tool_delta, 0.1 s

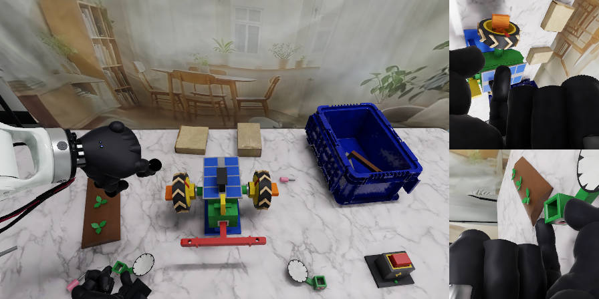R -248 658 223, 14 63 76, 97 9 -24, 22, tips -14 -142 195, -3 -164 188, -30 -137 94, -13 -136 82, 2 -128 80. L -179 436 326, 1 100 3, 66 -2 75, 21, tips -30 152 184, -20 170 179, -29 139 86, -18 136 76, 1 130 70. Camera 715, 0 73 68, 100 0 0

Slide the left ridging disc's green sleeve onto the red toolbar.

R507504499501497507491t500500500i500500500 L500500500500500500504t501501500i500499500
